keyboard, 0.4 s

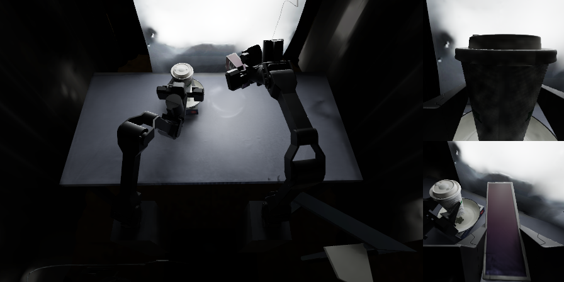R 117 617 641, -41 55 73, 87 0 49, 27. L -107 750 716, 6 -9 99, 100 -1 -6, 73. Camera 906, 2 87 49, 100 -2 0

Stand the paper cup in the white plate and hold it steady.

R> x7 L> f6 x1
